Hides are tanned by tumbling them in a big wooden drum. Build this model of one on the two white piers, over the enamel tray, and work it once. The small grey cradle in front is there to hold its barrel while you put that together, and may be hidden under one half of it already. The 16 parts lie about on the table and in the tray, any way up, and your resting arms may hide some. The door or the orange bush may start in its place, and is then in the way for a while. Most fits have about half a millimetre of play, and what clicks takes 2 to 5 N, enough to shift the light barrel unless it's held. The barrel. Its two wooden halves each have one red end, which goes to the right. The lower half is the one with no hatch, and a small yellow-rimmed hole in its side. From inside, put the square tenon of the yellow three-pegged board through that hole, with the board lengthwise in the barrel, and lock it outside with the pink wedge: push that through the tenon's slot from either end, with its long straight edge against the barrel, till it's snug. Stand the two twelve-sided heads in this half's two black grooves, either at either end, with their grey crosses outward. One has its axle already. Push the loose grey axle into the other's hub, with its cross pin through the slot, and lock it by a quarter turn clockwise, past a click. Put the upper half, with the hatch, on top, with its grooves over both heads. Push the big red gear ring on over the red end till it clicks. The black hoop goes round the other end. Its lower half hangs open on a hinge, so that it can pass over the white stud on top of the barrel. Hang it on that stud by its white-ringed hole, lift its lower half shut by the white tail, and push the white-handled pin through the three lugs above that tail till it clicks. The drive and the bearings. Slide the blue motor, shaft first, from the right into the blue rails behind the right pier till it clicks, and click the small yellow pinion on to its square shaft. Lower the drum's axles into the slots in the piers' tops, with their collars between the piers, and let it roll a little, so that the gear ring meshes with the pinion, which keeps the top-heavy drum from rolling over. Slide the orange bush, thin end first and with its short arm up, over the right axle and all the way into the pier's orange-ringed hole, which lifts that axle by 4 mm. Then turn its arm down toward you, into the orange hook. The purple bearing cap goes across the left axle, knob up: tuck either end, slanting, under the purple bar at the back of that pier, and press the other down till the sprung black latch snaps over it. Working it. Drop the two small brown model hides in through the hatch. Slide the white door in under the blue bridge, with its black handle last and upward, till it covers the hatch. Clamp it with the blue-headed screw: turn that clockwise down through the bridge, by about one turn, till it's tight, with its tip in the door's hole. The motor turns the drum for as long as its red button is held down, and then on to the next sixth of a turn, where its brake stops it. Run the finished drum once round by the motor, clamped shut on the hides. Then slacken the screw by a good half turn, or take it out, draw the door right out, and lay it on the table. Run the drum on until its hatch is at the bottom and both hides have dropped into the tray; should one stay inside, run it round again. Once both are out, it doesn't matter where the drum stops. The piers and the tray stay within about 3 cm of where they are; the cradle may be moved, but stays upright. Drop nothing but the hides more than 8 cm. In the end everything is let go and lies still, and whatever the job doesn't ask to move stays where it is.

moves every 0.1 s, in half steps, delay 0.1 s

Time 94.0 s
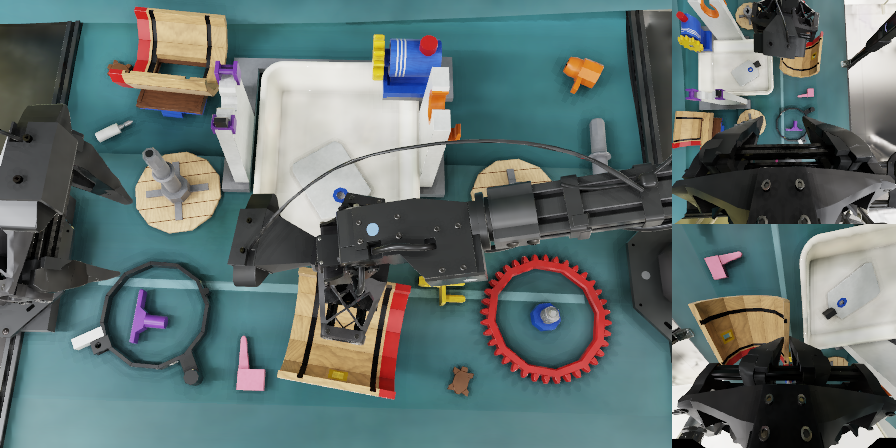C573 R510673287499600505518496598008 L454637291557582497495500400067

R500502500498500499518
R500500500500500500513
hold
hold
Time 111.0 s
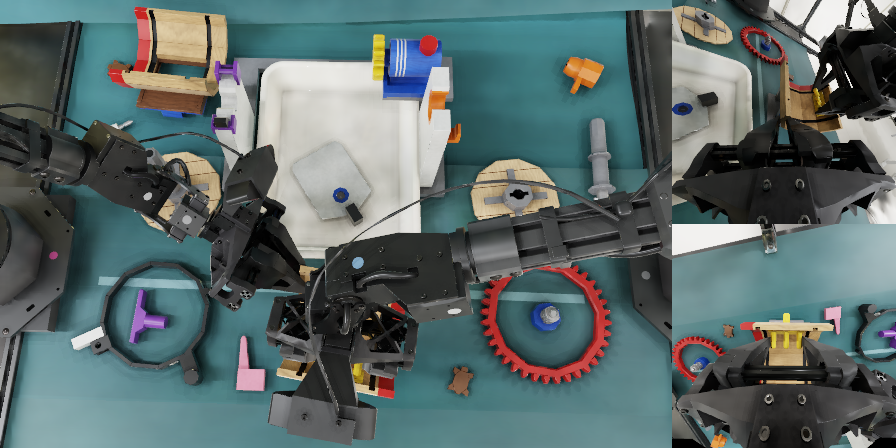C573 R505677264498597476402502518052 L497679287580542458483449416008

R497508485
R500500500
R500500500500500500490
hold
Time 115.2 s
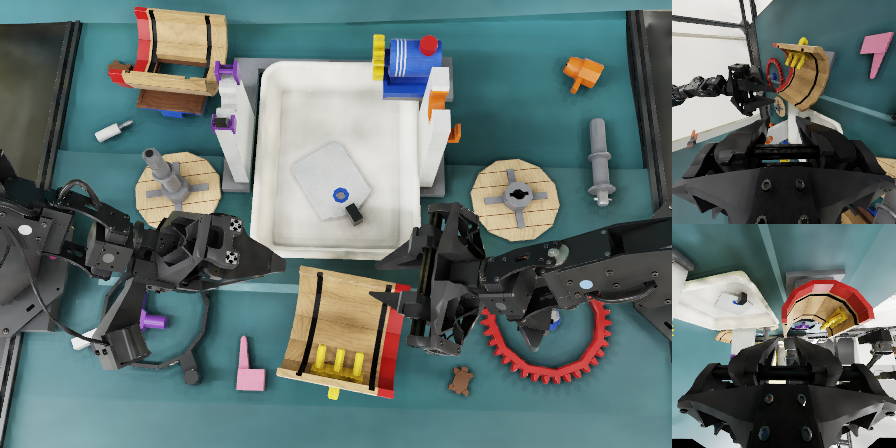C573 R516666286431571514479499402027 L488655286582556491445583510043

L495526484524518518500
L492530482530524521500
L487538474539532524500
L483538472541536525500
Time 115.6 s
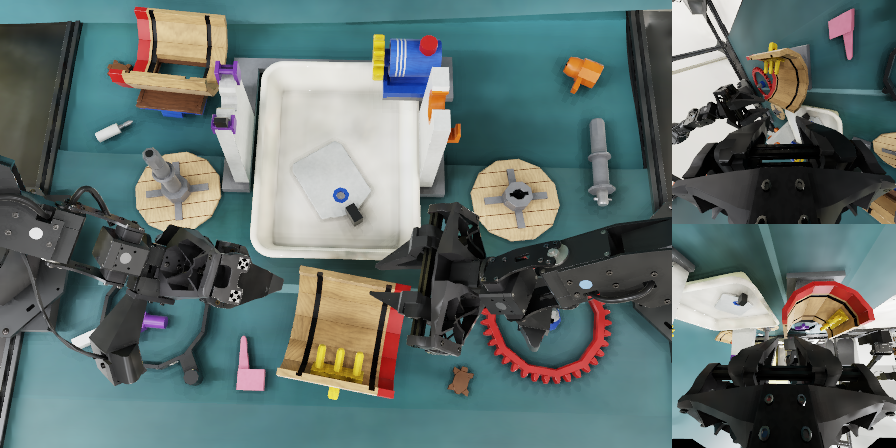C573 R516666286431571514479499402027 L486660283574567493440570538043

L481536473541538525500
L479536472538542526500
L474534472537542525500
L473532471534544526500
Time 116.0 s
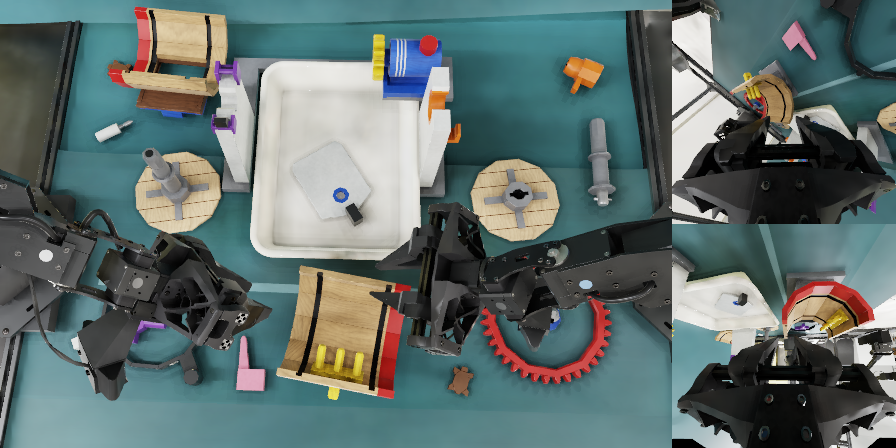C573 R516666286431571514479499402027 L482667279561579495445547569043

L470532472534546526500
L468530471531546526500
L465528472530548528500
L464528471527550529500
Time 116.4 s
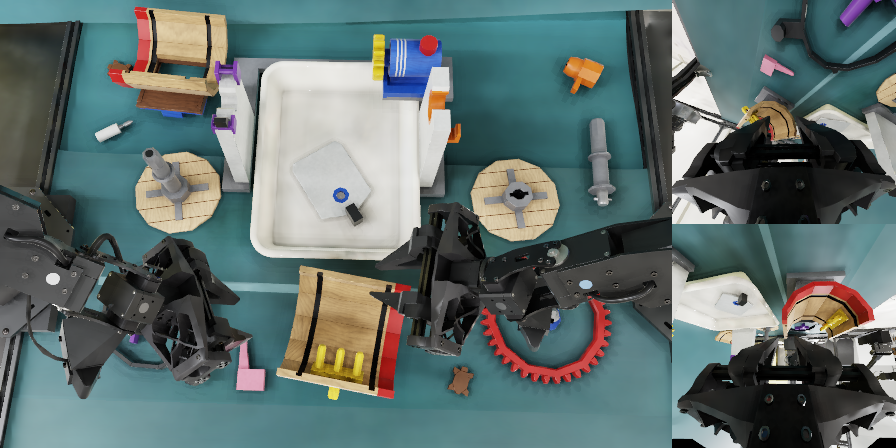C573 R516666286431571514479499402027 L476672275548588497465522591043

L464526471526550528500
L481530455522548526500
L500534443519544524500
L527552442512526516500
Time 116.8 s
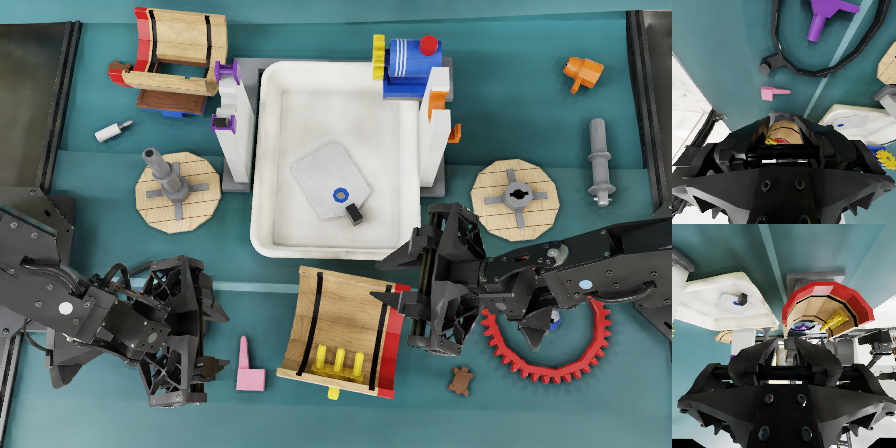C573 R516666286431571514479499402027 L471677269532595499494503600043

L547568448505512507500
L538550468
L519522486
L506504494
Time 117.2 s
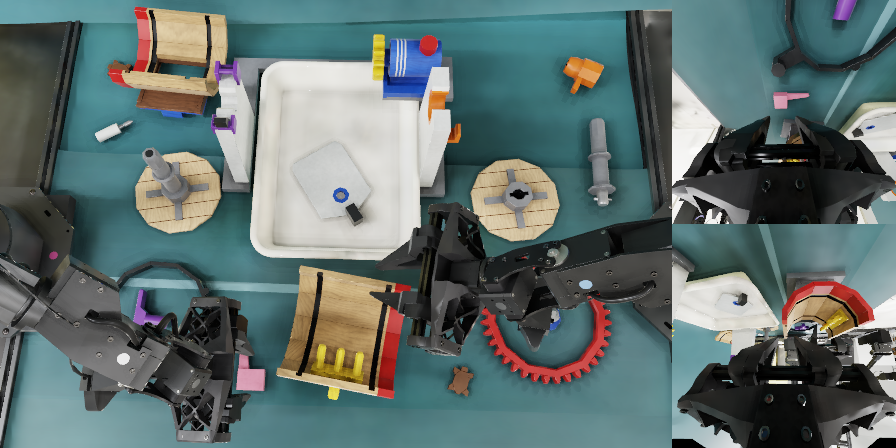C573 R516666286431571514479499402027 L477686261528596499504500600043

hold
hold
hold
hold
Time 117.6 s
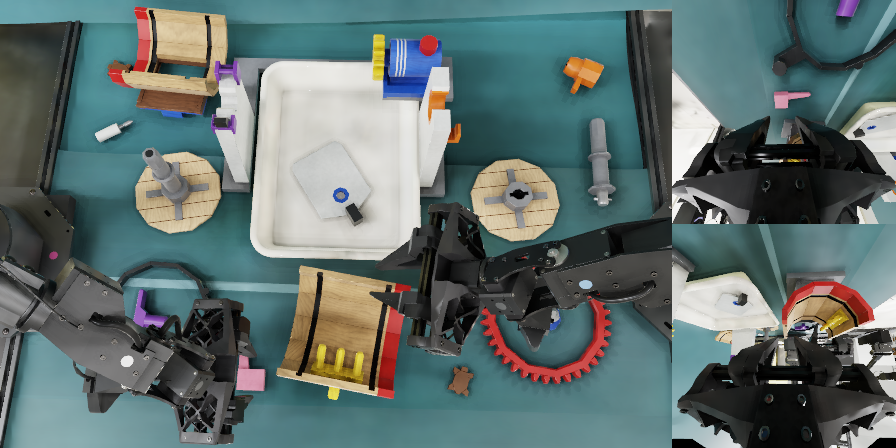C573 R516666286431571514479499402027 L477686261528596499503500600043

hold
hold
hold
R486512504500498500500 L507518499
R476520507 L512532500
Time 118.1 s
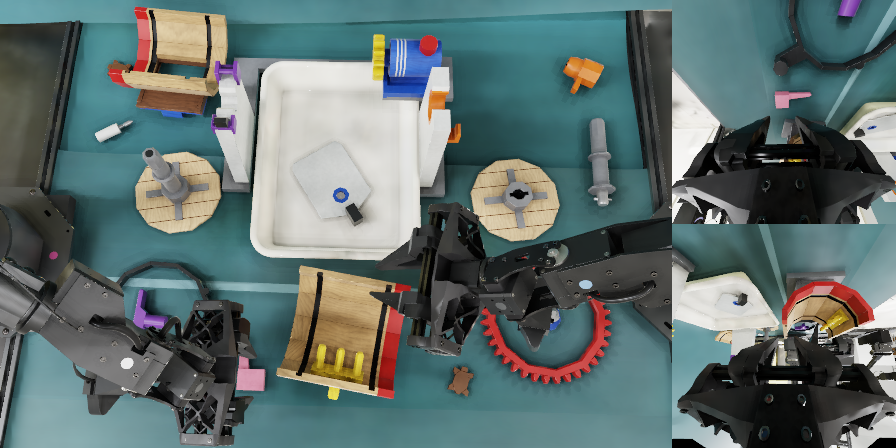C573 R516666286431571514480500402027 L478687261528596500503500600043

R469522510498498504500 L514536499
R467512509497498505500 L514530499
R475502504 L511518501
R477498504 L508514502
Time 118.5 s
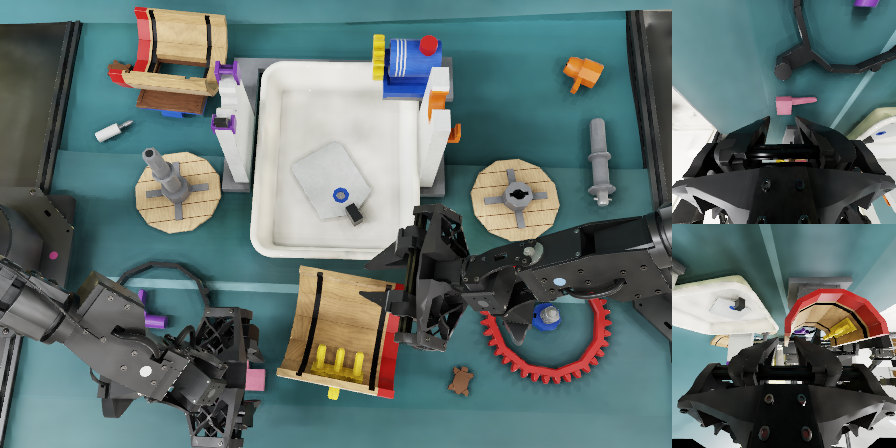C573 R513672287432572512482500402027 L479692260527596500504499600043

R478498502 L507512504
R476500503 L507516504
R477498504 L509514505
R477498504 L509514505
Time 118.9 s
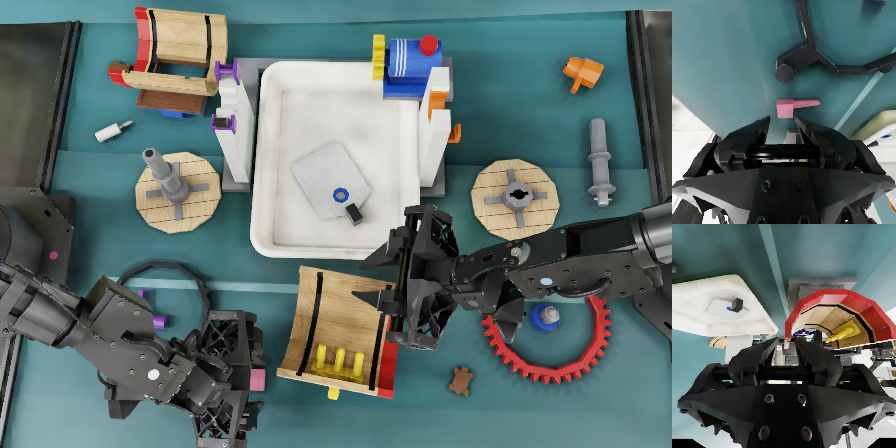C573 R511674287432572512482499402027 L480695259527596499504499600043

R478498502 L508514507
R483494502 L506508506
R486490501 L505502507
R488488500 L505500507
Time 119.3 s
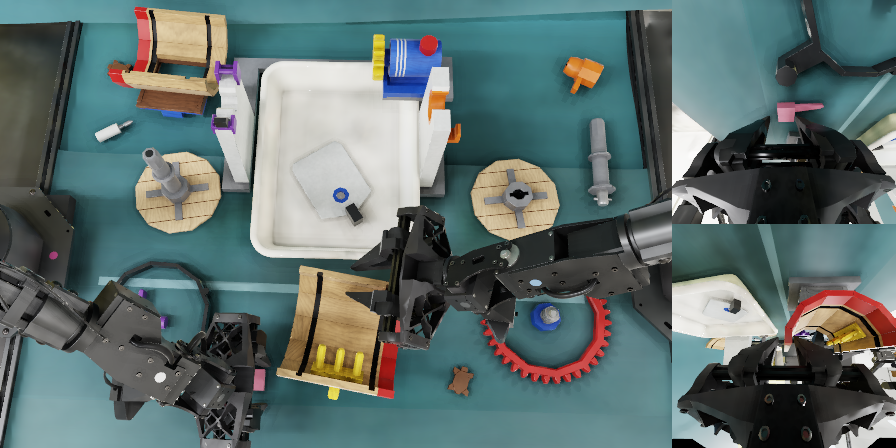C573 R509675288432572512482499402027 L480697259527596499504499600043

R491488500 L505498507
R491488500 L502500508
R491488500 L504498509
R491488500 L503500506
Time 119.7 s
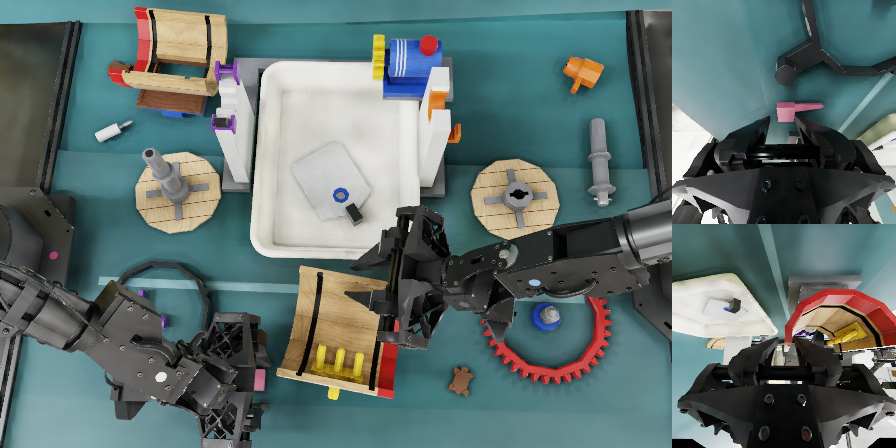C573 R509675288431572512482499402027 L481697259527596499504499600043

R495492502 L502500505
R497494501499502502473 L499500502500500500471
R499496502499502502473 L500500500500500500471
R500498500500500500487 L499500502500500500482
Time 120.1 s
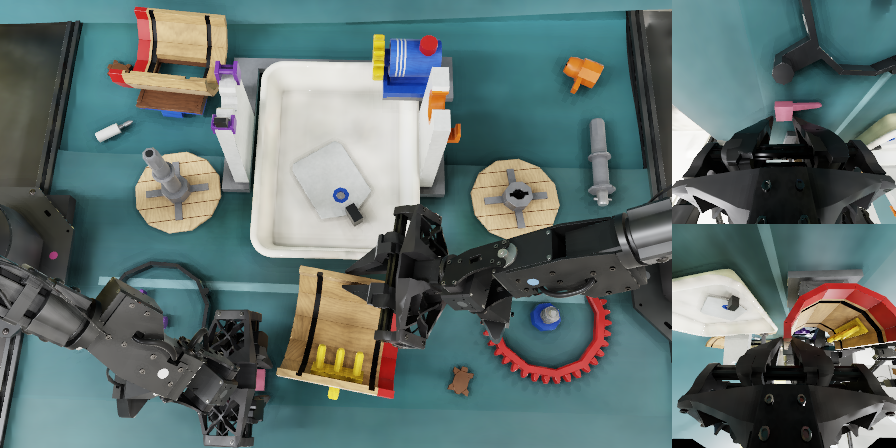C573 R508674288431571512481498402010 L481697260528596499503500600029

R500498500500500500493 L499500502500500500490
R500498500500500500493 L498500499500500500490
R500498500500500500493 L497500501500500500490
hold
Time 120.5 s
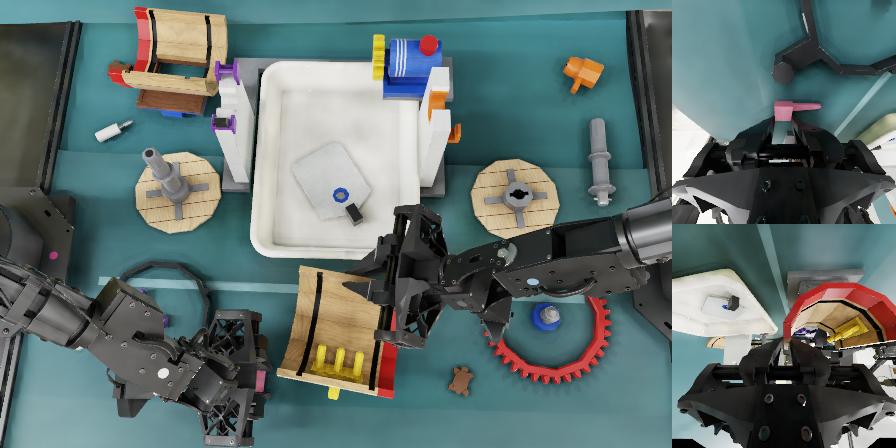C573 R508674288431571512481498402008 L481697260528596499503500600025

hold
hold
hold
L496470500
L493440501
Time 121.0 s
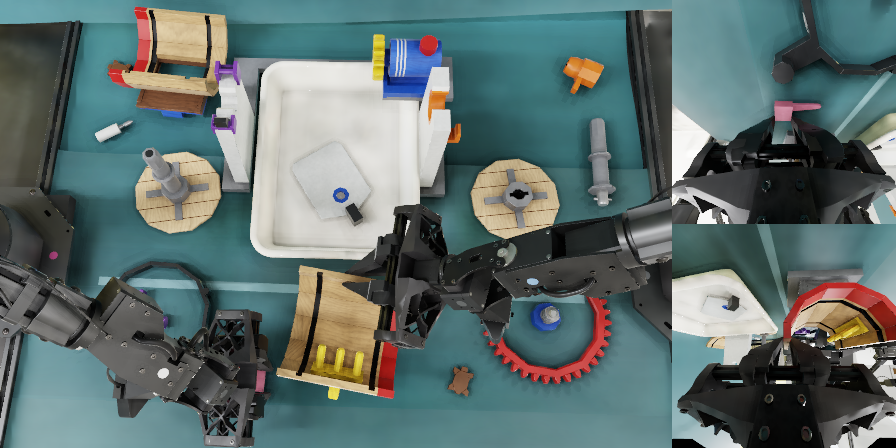C573 R508674288431571512481498402008 L481697260528596499503500600025

L463416500499492502490
L438406496495484502490
L448434492490464501490
L464470487486450504490
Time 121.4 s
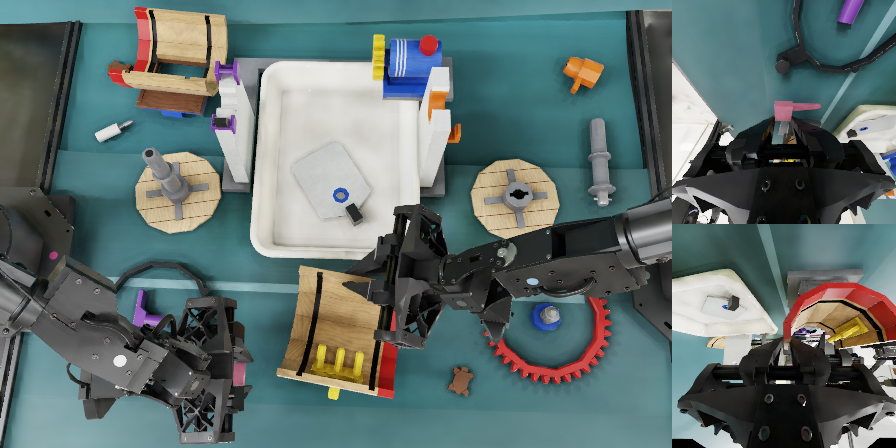C573 R508674288431571512481498402008 L476683261528596500494502600025

L483496489487440507490
L490502490487438507490
L496500486486440504490
L502498483487440502490
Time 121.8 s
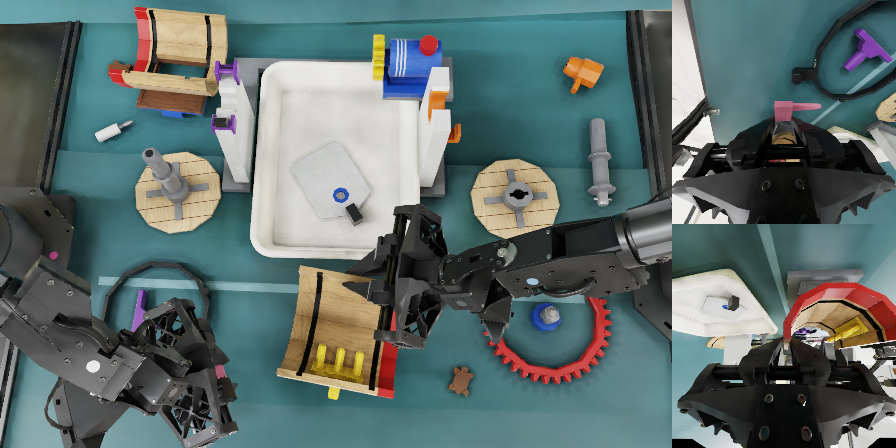C573 R508674288431571512481498402008 L472681261525597502456509589025

L503500481487440502490
L503500481487440502490
L504498480488438500490
L506498481487438499490
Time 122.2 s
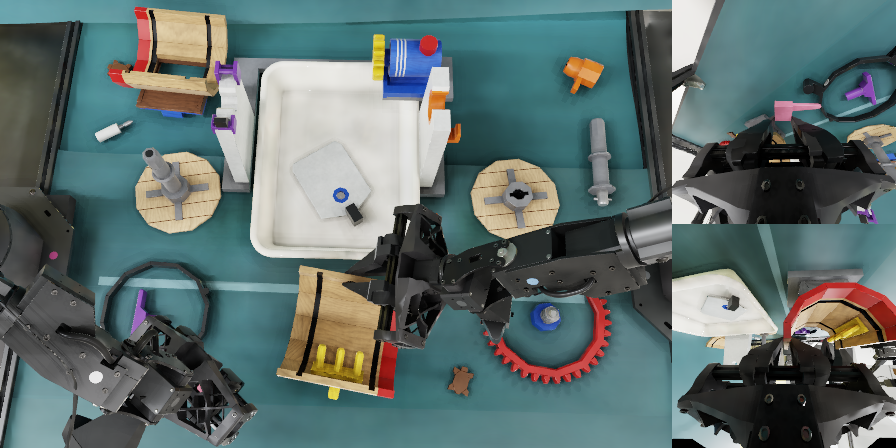C573 R508674288431571512481498402008 L472680260522597504424515563025

L504498480488438500490
L506496481488438500490
L507496479489440499490
L507496479489440499490
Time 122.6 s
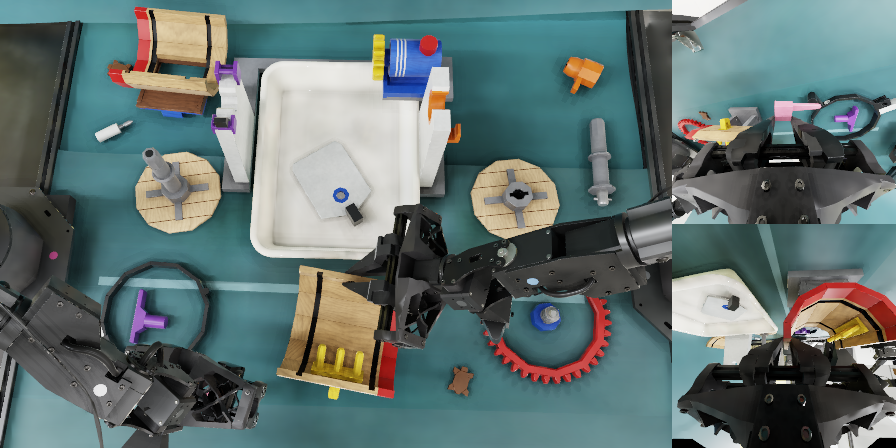C573 R508674288431571512481498402008 L472680258520598506405518525025

L507496479489438499490
L507496479489438499490
L507496479490438497490
L507496479490438497490
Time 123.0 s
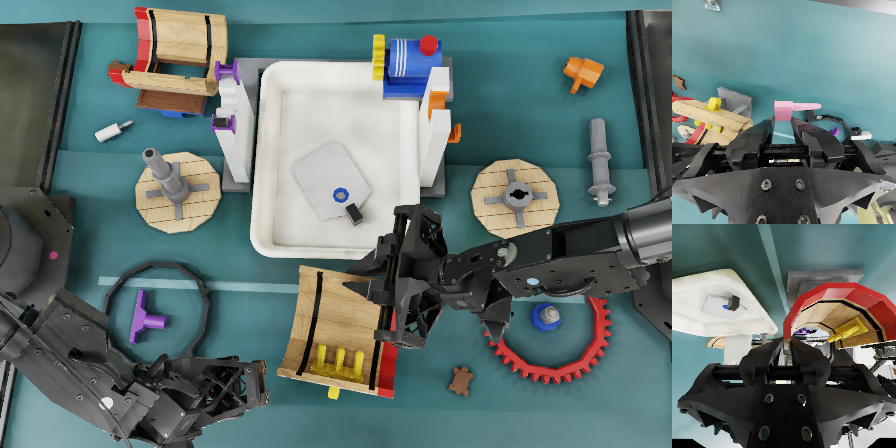C573 R508674288431571512481498402008 L472680257517598508403519483025

L507496479490438497490
L507496479491438495490
L509496480491438495490
L509494480491440495490
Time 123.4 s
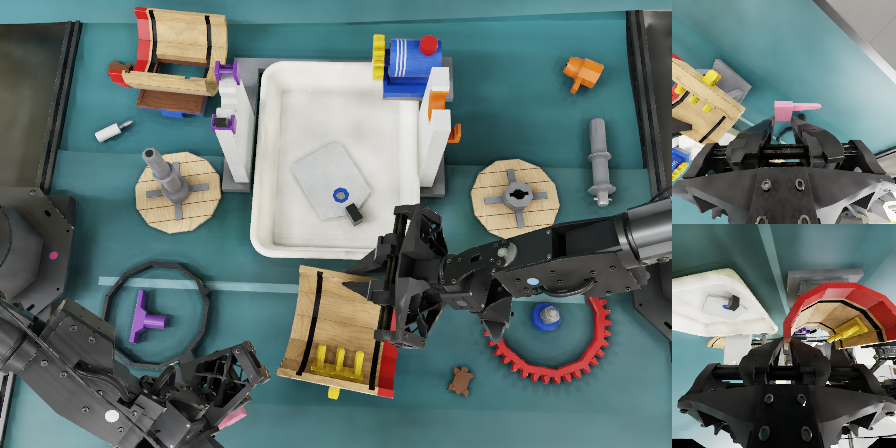C573 R508674288431571512481498402008 L472680256515598510419518443025

L511494481492440493490
L509494480492438493490
L509494480494438494490
L509494480494440494490
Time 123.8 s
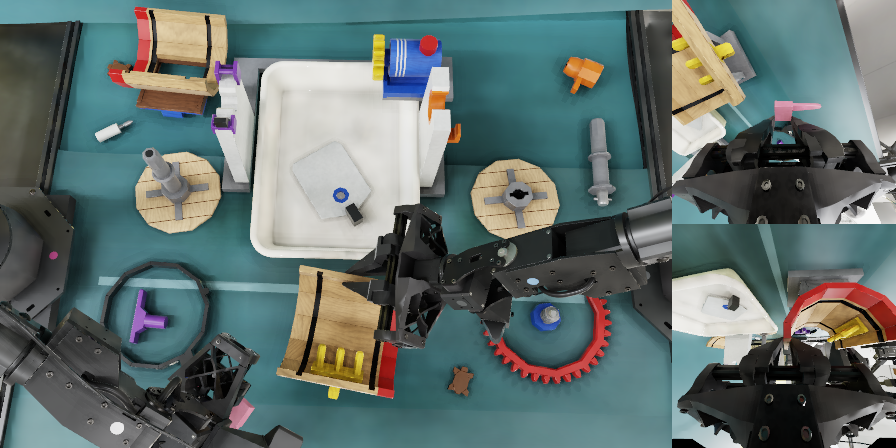C573 R508674288431571512481498402008 L473679254514598511450517415025

L510494482495440493490
L510494482495438493490
L510494482495438493490
L509492484495440493490
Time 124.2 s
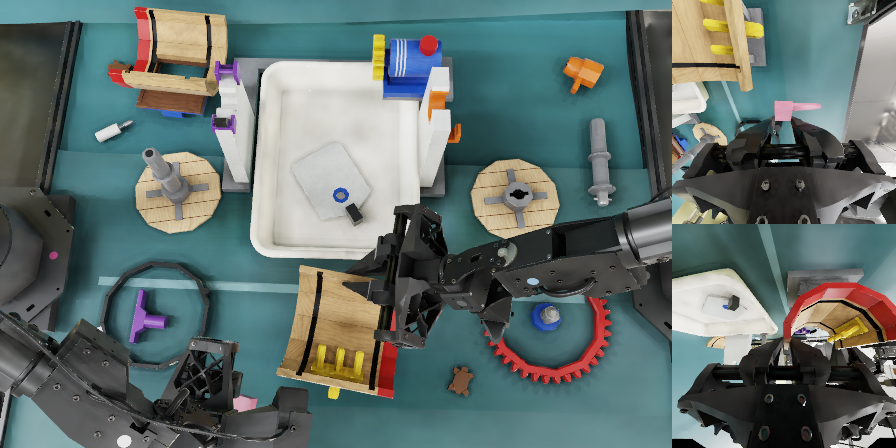C573 R508674288431571512481498402008 L473679253511598514490515402025

L509492484496440491490
L507494483496438491490
L507494483496440491490
L508494486497440489490
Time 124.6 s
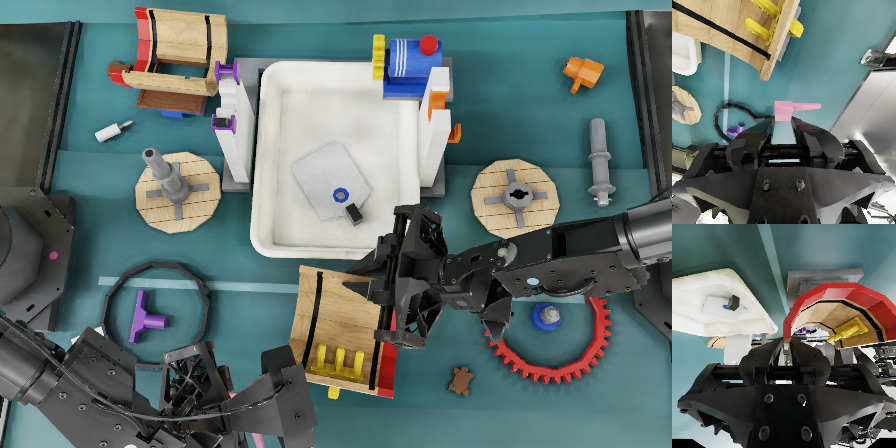C573 R508674288431571512481498402008 L474678252510598515532512406025

L506494485497440489490
L505494487499440490490
L505494487499440490490
L505494487499440490490
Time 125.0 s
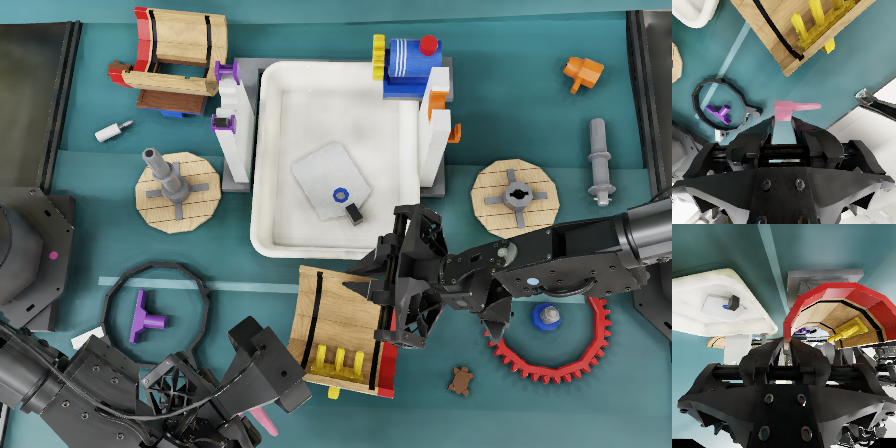C573 R508674288431571512481498402008 L474678251508598517568507427025

L505494487499440490490
L505494487500438488490
L508500493501438489490
L514506499501440489490
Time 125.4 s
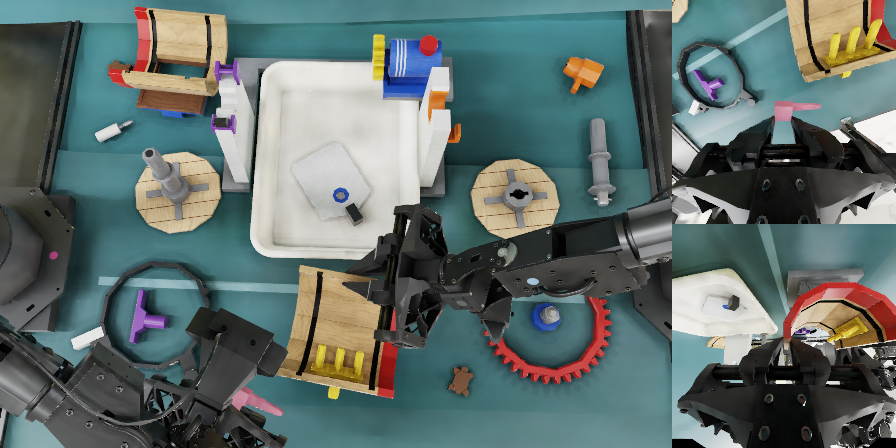C573 R508674288431571512481498402008 L474677251506598519592501462025

L535524515502460492490
L552538531500480496490
L565532531499492497490
L567520523
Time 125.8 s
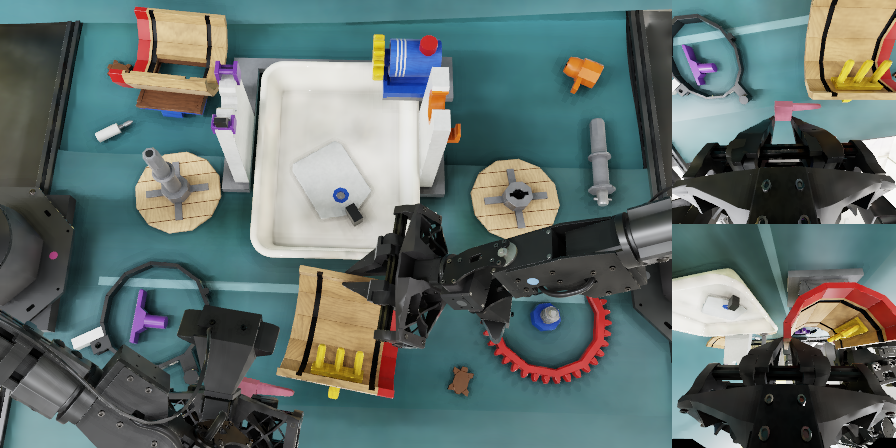C573 R508674288431571512481498402008 L479682253505598521599498484025

L545506509
L523500499
L511498497
L508496498
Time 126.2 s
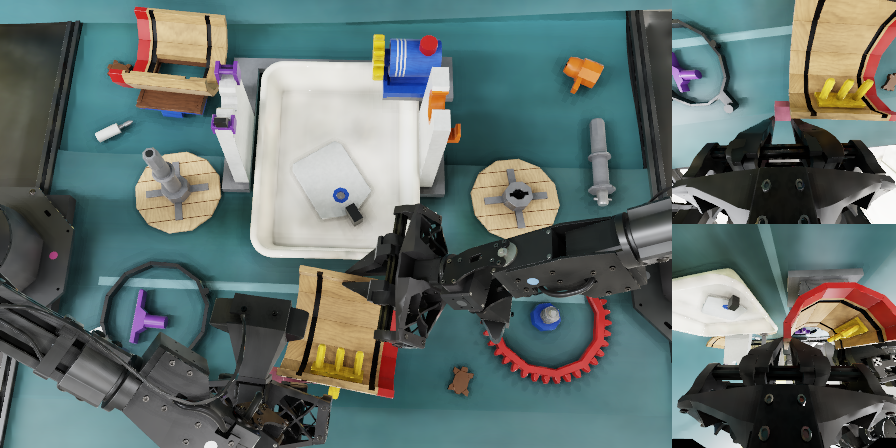C573 R508674288431571512481498402008 L485684255505598520599498486025

L510496499
L508496498
L505498498
L504498500
